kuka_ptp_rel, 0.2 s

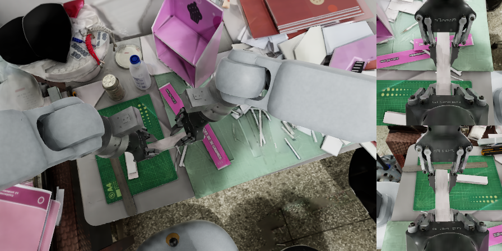R joints 13 31 -70 100 36 -23 -51, 421 -147 107, 0 51 -86, 100 0 0, 31. L joints -39 -78 104 -93 -89 26 18, 421 -98 105, -1 -40 -92, -100 0 0, 31. Camera 243 -123 766, 29 -11 -95, -34 -94 0

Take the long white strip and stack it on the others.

R: GRIP(20.9)
L: GRIP(18.2)
